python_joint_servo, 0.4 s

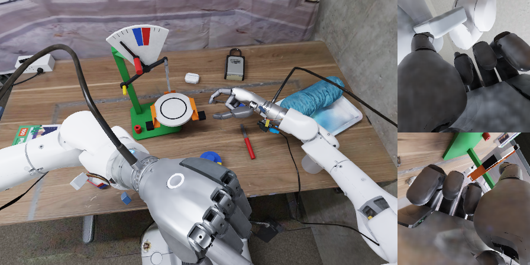R joints -41 -45 -29 -73 13 38 24, 546 -115 153, -9 90 -42, -99 -10 -1, 45, tips -48 -137 237, -46 -193 238, -14 -136 142, 7 -136 145, 23 -142 130. L joints -5 55 77 -134 12 -59 23, 73 -54 492, -71 -58 -38, -1 -54 84, 48, tips -40 135 233, -40 195 234, -12 139 144, 10 141 147, 28 145 133. Camera 98 -4 788, 50 -7 -86, -13 -99 0
right.servo_j([-0.717, -0.781, -0.514, -1.266, 0.227, 0.671, 0.415])
right.gripper.move(0.045)
right.move_thumb(-0.048, -0.137, 0.237)
right.move_index(-0.046, -0.193, 0.238)
right.move_middle(-0.014, -0.136, 0.142)
right.move_ring(0.007, -0.136, 0.145)
right.move_little(0.023, -0.142, 0.130)
left.servo_j([-0.091, 0.955, 1.341, -2.335, 0.207, -1.028, 0.397])
left.gripper.move(0.048)
left.move_thumb(-0.040, 0.135, 0.233)
left.move_index(-0.040, 0.195, 0.234)
left.move_middle(-0.012, 0.139, 0.144)
left.move_ring(0.010, 0.141, 0.147)
left.move_little(0.028, 0.145, 0.133)

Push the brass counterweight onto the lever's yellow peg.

right.gripper.move(0.047)
right.move_index(-0.046, -0.192, 0.238)
left.servo_j([-0.107, 1.037, 1.295, -2.328, 0.327, -1.070, 0.355])
left.gripper.move(0.051)
left.move_index(-0.040, 0.194, 0.234)
